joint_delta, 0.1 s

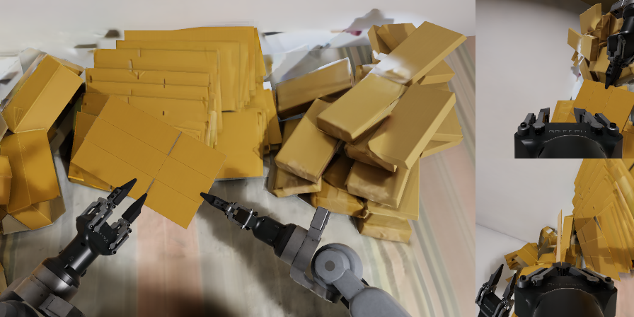R joints -43 61 -30 88 99 -18 -21, 434 154 165, 29 96 1, 32 -9 -94, 2. L joints 132 -53 -54 -134 31 -10 -7, 373 254 266, 93 -36 -8, -21 -34 -92, 41. Camera 101 6 995, 46 11 -88, 23 -97 0

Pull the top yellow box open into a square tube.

R453455528592559522553498 L503516470506534488498499
